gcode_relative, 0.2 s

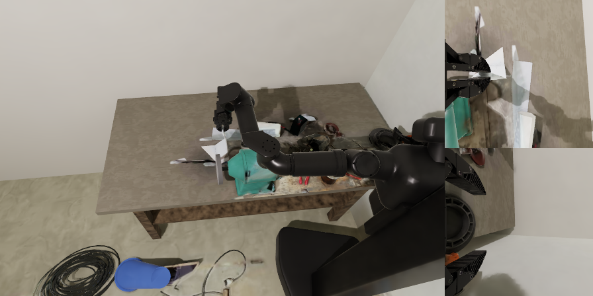R 484 -217 165, 95 17 -26, 17 -98 0, 105. L 307 728 212, 28 4 -96, 14 -99 0, 9. Camera -526 619 1206, 58 8 -81, 13 -99 0

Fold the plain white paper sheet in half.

T2 G91 G1 X-3.4 Y15.0 Z-25.0 A0.0 B0.0 C0.0 S0.0
